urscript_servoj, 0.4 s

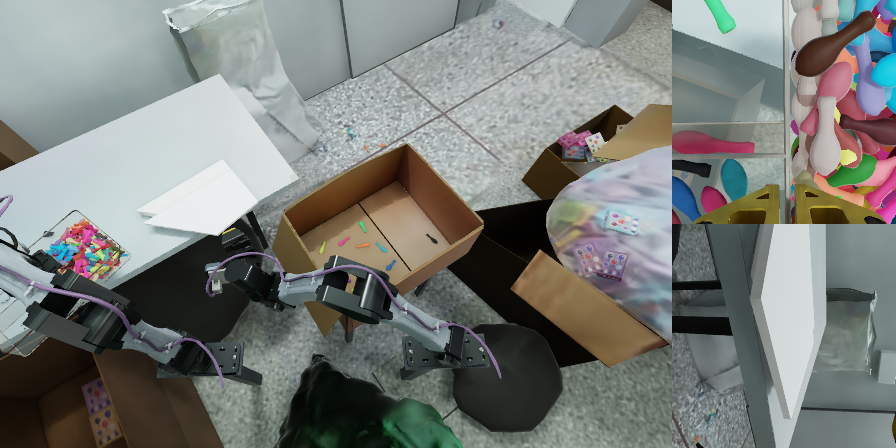R joints 72 139 87 30 38 -71, 285 235 75, 81 50 -29, 29 8 95, 93. L joints 64 94 88 -71 2 11, 156 613 195, 14 19 -97, 79 -61 -1, 2. Camera -127 -48 988, 46 0 -89, -3 -100 -2
servoj([1.2569, 2.4174, 1.5196, 0.5183, 0.6647, -1.2446]) # right
rq_move(0) # right
servoj([1.1138, 1.6336, 1.5337, -1.2371, 0.0407, 0.1948]) # left
rq_move(250) # left

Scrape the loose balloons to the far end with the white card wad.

servoj([1.2050, 2.6454, 1.7466, 0.6276, 0.5369, -1.4497]) # right
servoj([1.2567, 1.6961, 1.5955, -1.2134, 0.0578, 0.2291]) # left
rq_move(255) # left
